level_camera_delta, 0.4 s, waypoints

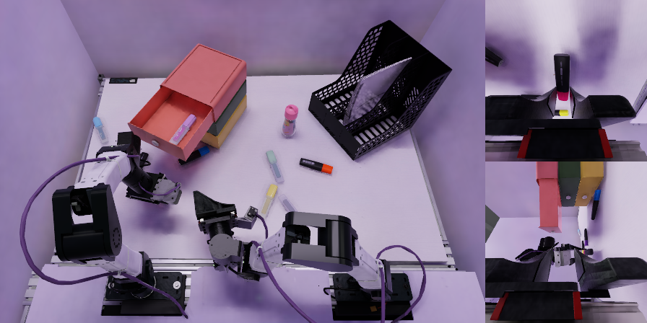R -125 836 376, -20 0 98, -1 100 0, 46. L -297 927 430, 23 97 4, -27 10 -96, 27. Camera 972, -1 86 50, 100 1 0

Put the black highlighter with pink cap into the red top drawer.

R500500500500500500499 L505319514508440489473
